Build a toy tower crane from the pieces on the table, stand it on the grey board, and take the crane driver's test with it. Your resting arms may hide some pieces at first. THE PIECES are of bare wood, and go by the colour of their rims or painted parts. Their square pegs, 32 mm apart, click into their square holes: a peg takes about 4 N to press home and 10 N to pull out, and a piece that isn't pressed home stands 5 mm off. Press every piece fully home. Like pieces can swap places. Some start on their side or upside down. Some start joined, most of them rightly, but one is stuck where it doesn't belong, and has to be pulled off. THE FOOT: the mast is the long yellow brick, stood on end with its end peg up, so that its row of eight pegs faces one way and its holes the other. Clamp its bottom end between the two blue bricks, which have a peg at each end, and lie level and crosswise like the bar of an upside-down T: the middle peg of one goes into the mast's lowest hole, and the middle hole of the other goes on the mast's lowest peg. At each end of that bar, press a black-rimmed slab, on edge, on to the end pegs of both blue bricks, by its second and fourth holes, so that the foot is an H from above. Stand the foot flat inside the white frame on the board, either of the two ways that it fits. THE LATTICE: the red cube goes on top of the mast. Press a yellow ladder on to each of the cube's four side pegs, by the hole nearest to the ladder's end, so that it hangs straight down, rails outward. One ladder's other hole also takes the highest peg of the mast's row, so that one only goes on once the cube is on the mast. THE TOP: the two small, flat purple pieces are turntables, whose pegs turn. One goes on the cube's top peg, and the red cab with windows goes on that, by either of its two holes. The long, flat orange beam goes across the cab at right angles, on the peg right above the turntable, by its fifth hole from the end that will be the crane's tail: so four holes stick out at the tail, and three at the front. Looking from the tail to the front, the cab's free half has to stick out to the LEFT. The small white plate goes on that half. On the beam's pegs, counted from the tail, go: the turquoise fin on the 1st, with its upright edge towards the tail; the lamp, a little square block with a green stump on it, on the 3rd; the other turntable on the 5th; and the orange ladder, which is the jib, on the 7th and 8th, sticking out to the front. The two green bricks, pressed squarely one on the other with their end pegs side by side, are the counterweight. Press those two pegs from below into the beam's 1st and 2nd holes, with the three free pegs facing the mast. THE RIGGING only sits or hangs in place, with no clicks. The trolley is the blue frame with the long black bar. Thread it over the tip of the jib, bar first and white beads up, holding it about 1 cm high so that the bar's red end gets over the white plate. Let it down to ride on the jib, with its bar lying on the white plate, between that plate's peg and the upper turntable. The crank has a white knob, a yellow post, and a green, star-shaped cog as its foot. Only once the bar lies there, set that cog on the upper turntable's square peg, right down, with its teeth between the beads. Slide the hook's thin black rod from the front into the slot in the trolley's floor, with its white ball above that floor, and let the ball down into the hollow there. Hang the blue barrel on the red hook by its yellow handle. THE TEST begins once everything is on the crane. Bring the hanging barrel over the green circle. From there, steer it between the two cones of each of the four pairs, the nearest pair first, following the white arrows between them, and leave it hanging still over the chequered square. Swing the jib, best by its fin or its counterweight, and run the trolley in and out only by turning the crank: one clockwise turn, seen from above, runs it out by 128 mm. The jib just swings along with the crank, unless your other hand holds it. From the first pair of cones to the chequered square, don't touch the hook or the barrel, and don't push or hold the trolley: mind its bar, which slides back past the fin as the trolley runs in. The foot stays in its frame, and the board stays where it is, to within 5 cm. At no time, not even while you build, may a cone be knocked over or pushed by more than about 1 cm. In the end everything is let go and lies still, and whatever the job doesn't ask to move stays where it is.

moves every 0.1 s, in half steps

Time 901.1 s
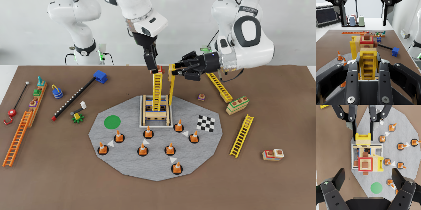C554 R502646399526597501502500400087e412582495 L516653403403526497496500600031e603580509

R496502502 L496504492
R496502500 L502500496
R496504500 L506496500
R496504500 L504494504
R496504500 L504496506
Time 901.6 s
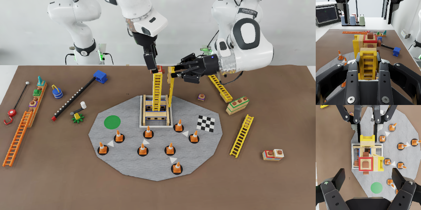C554 R502646399526597501502500400087e412582495 L516654401403526497496499600031e602581507

L502496508
L502496508
L502496508
L502496508
L502496508
L502496508
L502496506
L502496506
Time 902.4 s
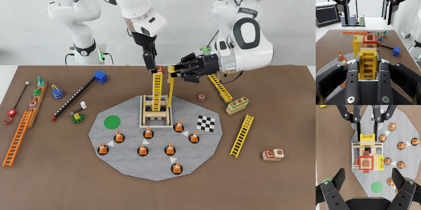C554 R501646400526597501502500400087e412582495 L516653401403526497496500600031e603581507

L502498506
L502500506
L502500504
hold
hold
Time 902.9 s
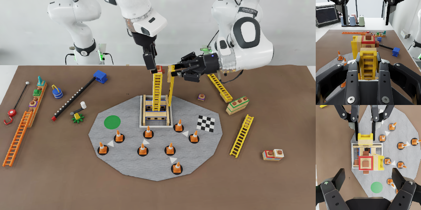C554 R501646399526597500502500400087e412582495 L516653402403525497496500600031e603581508

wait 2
R502506500
R504514500
R508526500
R512536500
R514542501
R518542501
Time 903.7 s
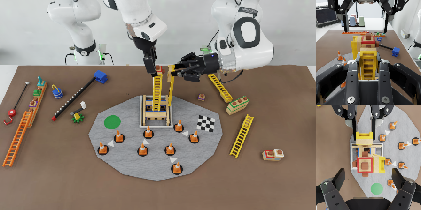C554 R502651399526597500501499400087e412582496 L516653402403525497496500600031e603581508

R518542501
R520542499
R522540497
R522538497
R520530495
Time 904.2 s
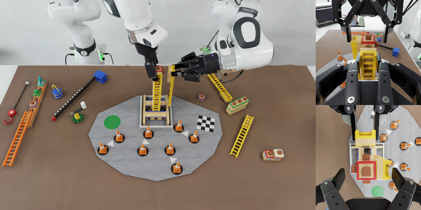C554 R503657400526597499501499400087e413582495 L516653402403525497496500600031e603581508

R520524495
R518514493500498500492
R516510493500498500492
R516508495500498500485
R514508495502498500492
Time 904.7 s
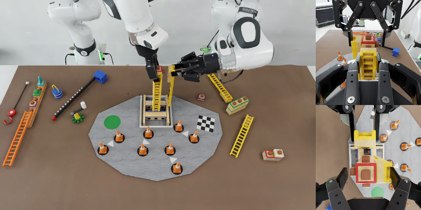C554 R503659400526596499501499400075e413583495 L516653402403525497496500600031e603581508

R514508495502498500489
R512508494502498502495
R512506496
R510504496
R506502500
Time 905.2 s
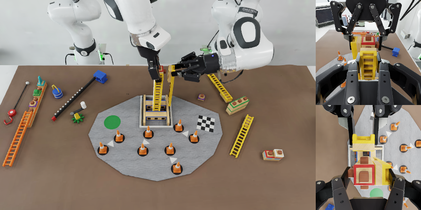C554 R505659399526597499503498400068e413583493 L516653402403525497496500600031e603581508

hold
R498504500
R498504500
R498504500
hold
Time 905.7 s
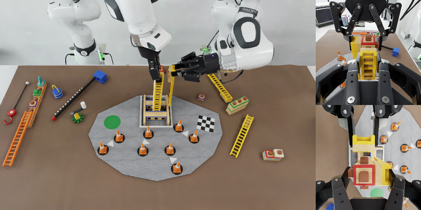C554 R505659399526597500503500400068e413583493 L516653402403525497496499600031e603581508

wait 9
R498502500500502500460
R498502500500502500460
R498502500500502500460
hold
hold
hold
hold
hold
hold
hold
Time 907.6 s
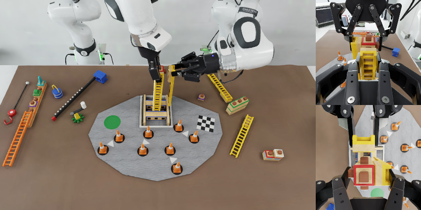C554 R505659399525597500502500400067e413583492 L516653402403525497496499600031e603581508

hold
hold
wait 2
L500498500500494496490
L500494502500486490490
L498492502501480482490
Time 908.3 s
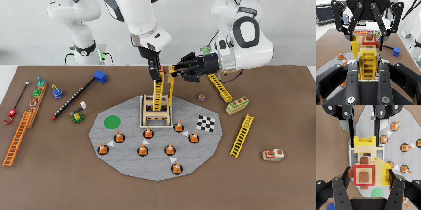C554 R505659399525597500502500400067e413583492 L516654401404528495494498600031e603580509

L498486506499474478490
L499482514497474478490
L501486520497476478490
L501490526499484484490
L499492524498490490490
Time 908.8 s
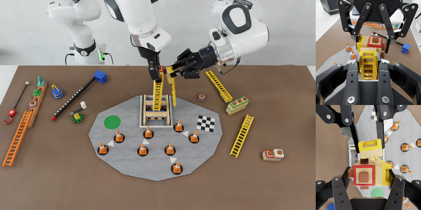C554 R505660399525597500502500400067e413583492 L515652400410539482481500598031e603580516

L497494524498494496490
L495498524
L493502526
L491504528
L491506530
L491508532
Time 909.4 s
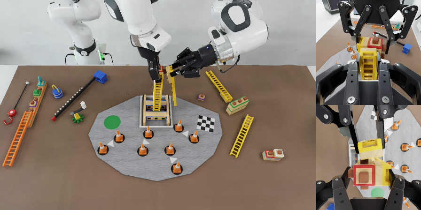C554 R505660399525597500502500400067e413583492 L514652399410539481480501598031e603580517

L491512534
L491514534
L491514536
L489512534
R504502500 L491506530
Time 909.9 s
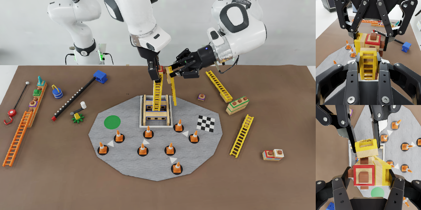C554 R505660399525597501502500400067e413583492 L514654401410541482480500598031e603580517

R504500500 L491504528
R506500500 L491500526
R506500500 L491500524
R506500500 L491498524
R506500500 L491498522
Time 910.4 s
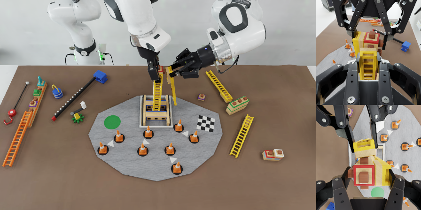C554 R504660399525597501502500400067e413583492 L514655402411541482480500598031e604580517

R506500500 L491496522
R506500500 L493496518
R506500500 L493494514
R506500500 L494494512
R506500500 L494494510
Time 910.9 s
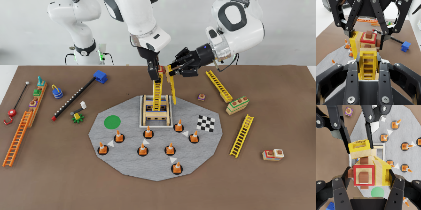C554 R504660399525597501502500400067e413583492 L514655403411541481479500598031e604580519

R506500500 L496496508
R506500500 L496496506
R506500500 L496496502
R506500500 L496498500
R506500500 L498498500
R506500500
R506500500 L498494500
R506500500 L498490500
R506500500 L498486498
R506500500 L498484496
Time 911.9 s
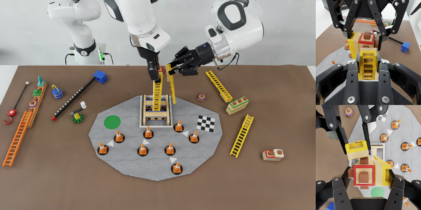C554 R504660399524597501502500400067e413583492 L513654404411540480479501598031e605580520

R508500500 L498484494
R508500500 L498484492
R508500500 L498484490
R506500500 L498484488
R508500500 L499484486
R508500500 L499484484
R508500500 L497484484
R508500500 L497484482
R508500500 L497484482
R508500500 L497484482
R508500500 L497484482
R508500500 L497486482
R508500500 L497486484
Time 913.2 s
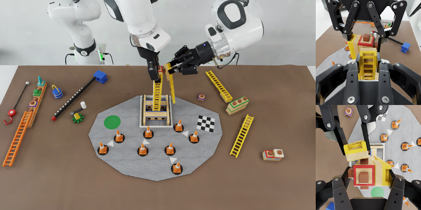C554 R504660399524597501502500400067e413583492 L513653404410540480479502598031e605580520

R508500500 L497486484
R508500500 L499488484
R508500500 L498494488
R508500500 L498498488
R508500500 L498498490
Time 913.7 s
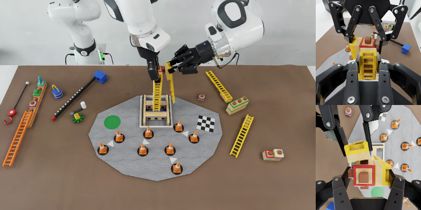C554 R504660399524597500502500400067e413583492 L513652404410539479478502598031e605580520

R508500500 L500498490
R508500500 L500500488
R508500500 L500504488
R508500500 L500506488
R508500500 L501510486
R508500502 L500510488
R508500502 L500510488
R508500502 L500512488504502498490
R508500502 L501514486508502498490
R510500502 L501516486502504500490
R510500502 L501518486494508502490
R510500502 L499518486492512506490
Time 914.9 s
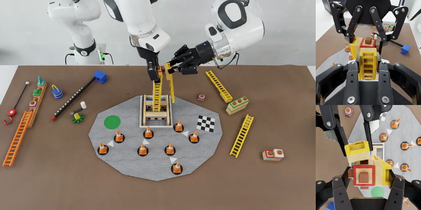C554 R504660399524597500501500400067e413583492 L512651403410539480479501598031e605580519

R510500502 L499518486492514510490
R510500502 L499518486501516514490
R510500502 L499518486511514516490
R510500502 L497518486509514516490
R510500502 L496516488505516516490
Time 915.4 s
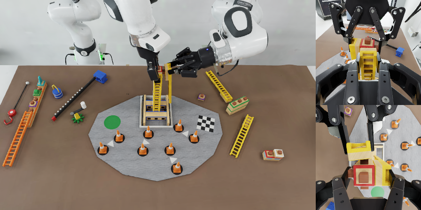C554 R504660399524597500501500400067e413583492 L513652403406532489488497599031e604580514

R510500502 L494514490493514514490
R510500502 L494514492485514513490
R510500502 L492512494488512512490
R510500502 L492510496493512514490
R510500502 L490508498500508512490
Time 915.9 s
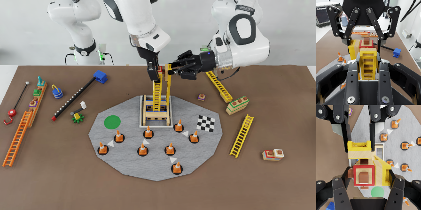C554 R504660399524597500501500400067e413583492 L513652403404526496495500600031e603580509

R510500502 L490506498506506510490
R510500502 L490506500504504508490
R510500502 L490504502500502506490
R510500502 L490504502500502506490
R510500502 L490504502
R510500502 L490504502
R510500502 L490504502
R510500502 L490504502
R510500502 L490504502
R510500502 L490504502
R510500502 L490504502
R510500502 L492506498
R510500502 L494506494
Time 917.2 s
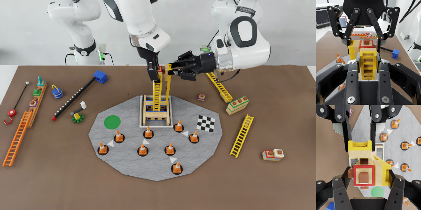C554 R504660399524597500501500400067e413583492 L513652403403524497497499600031e602581508

R510500502 L494508492
R510500502 L494508490
R510500502 L494508488
R510500502 L494510488
R510500502 L494512488
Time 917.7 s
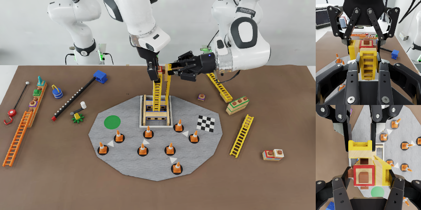C554 R504660399524597500501500400067e413583492 L513652403403524498498499600031e602581507

R510500502 L494512488
R510500502 L494514490
R510500502 L492516490
R510500502 L492518492
R510500502 L492518492
R510500502 L492520492
R510500502 L492522494
R510500502 L492522494
R510500502 L492522494
R510500502 L494522494
R510500502 L494522494
R510500502 L494522494
R510500502 L494522494
R510500502 L494522494
R510500502 L494522494
R510500502 L494522494
R510500502 L494522494
R510500502 L496522496
R510500502 L498520496
R510500502 L500520496
R510500502 L504520496
R510500502 L504522496
R510500502 L506522496
R510500502 L506522496
R510500502 L506522496
R510500502 L506522496
R510500502 L506522496
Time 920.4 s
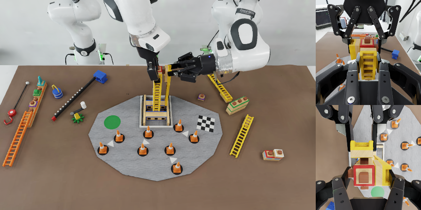C554 R504660399524597501501500400067e413583492 L513653402403523498498499600031e602581506

R510500502 L506522496
R510500502 L506520496
R510500502 L506514498
R510500502 L506508498
R510500502 L506500500
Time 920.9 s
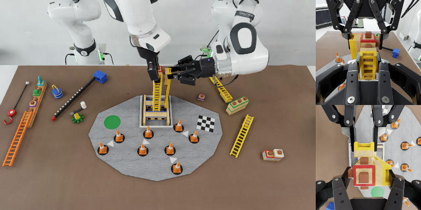C554 R504660399524597500502500400067e413583492 L513656402403523498498499600031e601581504

R510500502 L506496500
R508500502 L506494500
R508500502 L504494500
R508500502 L504494500
R508500500 L504494502
R506500500 L502496502
R506500500 L502496502
R506500500 L502496502
R506500500 L502496504
R506500500 L502496504
R506500500 L502496504
R506500500 L502496504
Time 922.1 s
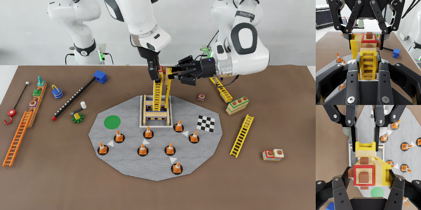C554 R505660399524597500502500400067e413583492 L513656401403522498498500600031e601581504

R504500500 L502498504
R504500500
R504500500 L500502504
R504500500 L500504504
R504500500 L500504504
R504500500
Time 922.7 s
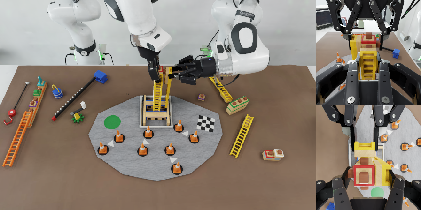C554 R505660399524597500502500400067e413583492 L514656402403522498498500600031e601581504

R504500500
R504500500
R504500500
R504500500
R504500500 L500496498
L500494498
L498492498
L498492498
L496492498
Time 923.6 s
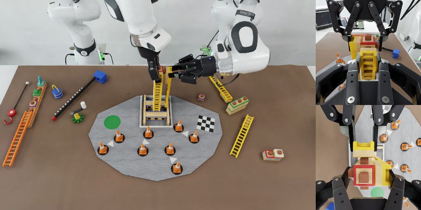C554 R505660399524597500502500400067e413583492 L514655402402522498498500600031e602581505

L494492498
L494494498
L494494498
L494492498
L492492498
L492492498
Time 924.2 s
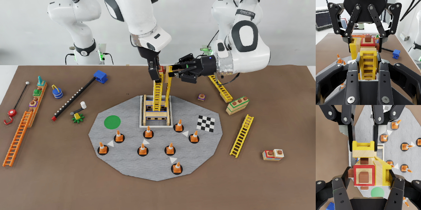C554 R505660399524597500502500400067e413583492 L514654402402522498498501600031e602581505

L494492498
L494492498
L494490498
L492490498
L492488498
L492488498
L492486498
L492486498
L492484498
L492484498
L492486498
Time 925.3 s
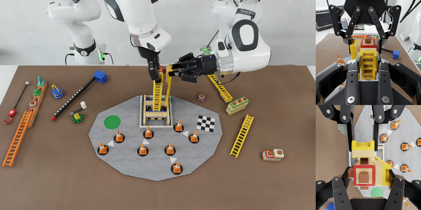C554 R505660399524597500502500400067e413583492 L514653402402521497497500600031e602581506

L490490498
L490494498
L490498498
L490498498
L492498498
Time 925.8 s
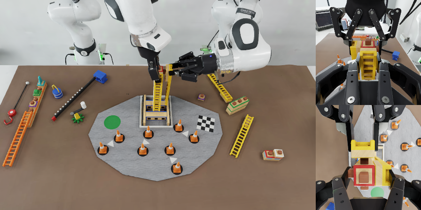C554 R505660399524597500502500400067e413583492 L514652402402521497497499600031e602581507

R504500500 L492498498
R504500500 L490498498498502490490
L490498498499502484490
R504500500 L490500498499502478490
R504500500 L490502498501502474490
R504500500 L490504498501502474490
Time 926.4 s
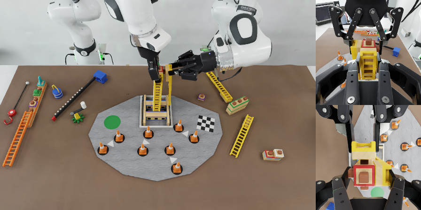C554 R505660399524597500502500400067e413583492 L513651402405530497496499600031e602580509

R504500500 L490504498501504474490
R504500500 L490508498499504482490
R504500500 L490510496498504488490
R504500502 L490512500498502492490
R506500502 L492514502500502494490
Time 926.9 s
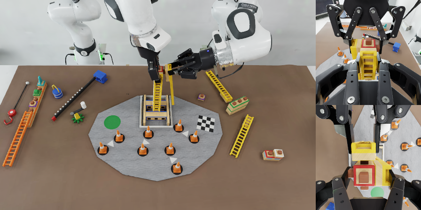C554 R505660399524597500502500400067e413583492 L513651402407537497496499600031e602580510

R506500502 L490516500500502494490
R506500502 L490518498500502494490
R506500502 L490520498500502494490
R506500502 L490520500500502494490
R506500502 L490520500500502494490
R506500502 L490520500500502494490
R506500502 L490520500500502494490
R506500502 L490520500500502494490
R506500502 L490520500500502494490
R506500502 L490520500500502494490
R506500502 L490520500500502494490
R506500502 L490520500500502494490
R506500502 L492524500500502494490
R506500502 L492526500500502494490
R506500502 L492530502500502494490
R506500502 L492532502500502494490
R506500502 L492534502500502494490
R506500502 L492538502500502494490
R506500502 L492538502500502494490
R506500502 L492540500500504494490
R506500502 L492538500500504494490
R506500502 L492538500500504494490
R506500502 L492538500500504494490
R506500502 L492538500500504494490
R506500502 L492538500500504494490
R506500502 L492538500500504494490
R506500502 L492538500500504494490
R506500502 L492538500500504494490
R506500502 L492538500500504490490
R506500502 L492540500501504484490
R506500502 L494540502503504482490
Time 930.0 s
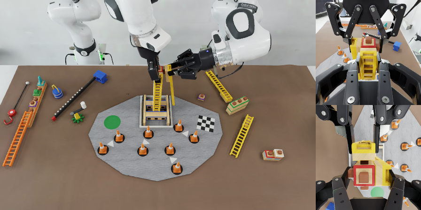C554 R504660399524597500502500400067e413583492 L513652402408538497496499600031e602580510

R506500502 L494538504505504480490
R506500502 L494534502504504490490
R506500502 L492534502502504498490
R506500502 L492530500498504506490
R504500500 L492530500494504510490
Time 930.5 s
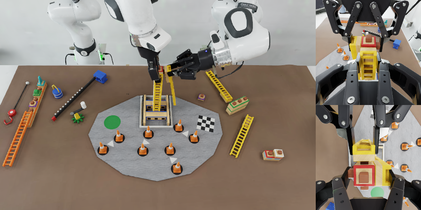C554 R505660399524597500502500400067e413583492 L513653402409540497496499600031e602580510

R504500500 L494530500494504502490
R504500500 L496528498496504494490
R504500500 L498528500500504488490
R504500500 L498528502503504484490
R504500500 L496528502504504490490
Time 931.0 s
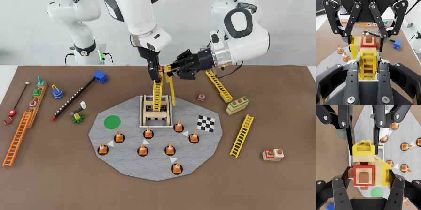C554 R505660399524597500502500400067e413583492 L513653402409540496496500600031e602580510

R504500500 L494528502506504496490
R506500500 L494528502502504500490
R504500500 L492528500500504504490
R506500500 L492528500
R504500500 L492528500
R506500500 L492528500
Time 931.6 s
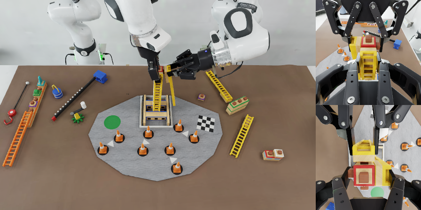C554 R505660399524597500502500400067e413583492 L513653402409540496496500600031e602580510

R506500500 L492526500
R506500500 L492526500
R506500500 L492528500
R506500500 L492526500
R506500500 L492526500
R506500500 L492526500
R506500500 L492526500
R510500502 L492526500502504506490
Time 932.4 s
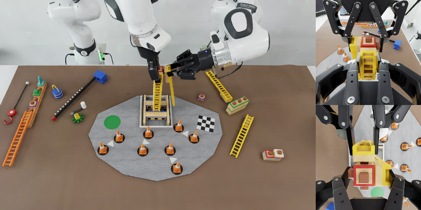C554 R505660399524597500502500400067e413583492 L513653402408539496496500600031e602580510

R512500502 L492524500502504510490
R516498503 L492520500499504514490
R520498503 L492516500499504514490
R524498503 L492512500499502514490
R528498505 L492508500499502516490
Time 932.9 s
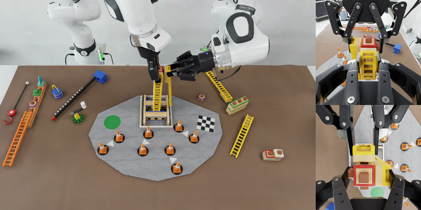C554 R505660399524597500502500400067e413583492 L512653402405532496495500600031e602580509

R528496505 L492502500499502516490
R530496505 L494498500499502518490
R530496505 L490496500499504514490
R530496503 L486496501500504510490
R528498503 L482496501500504508490
